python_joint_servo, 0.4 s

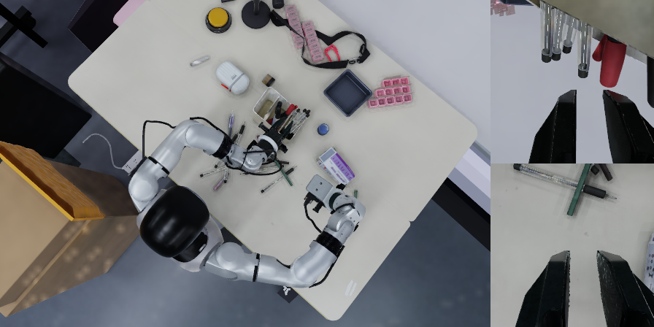R joints -76 -76 69 28 36 -3 86, 295 -208 133, -4 53 -85, 100 7 -1, 16. L joints -94 18 -109 10 68 30 -68, 406 -26 129, 95 -1 -31, 0 100 -2, 16. Camera 138 -98 1328, 8 8 -99, 63 -77 -1
right.servo_j([-1.326, -1.319, 1.199, 0.482, 0.635, -0.045, 1.495])
right.gripper.move(0.016)
left.servo_j([-1.642, 0.308, -1.901, 0.183, 1.195, 0.518, -1.179])
left.gripper.move(0.016)

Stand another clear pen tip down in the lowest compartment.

left.servo_j([-1.738, 0.407, -1.774, -0.119, 1.026, 0.482, -1.350])
left.gripper.move(0.023)
